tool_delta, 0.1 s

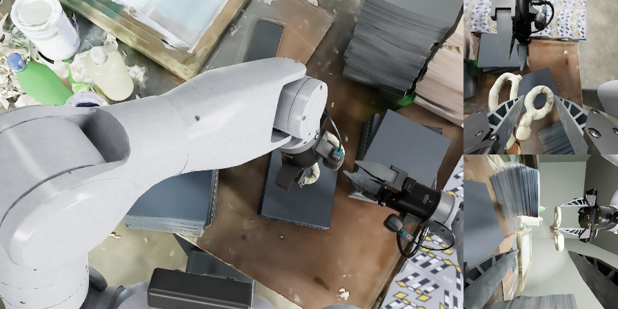R 237 792 165, -87 0 49, 0 -100 0, 82. L 137 751 159, 30 94 -16, -49 1 -87, 51. Camera 1010, 0 97 24, 100 0 0

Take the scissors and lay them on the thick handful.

R500500500500500500501 L499499500499500499459
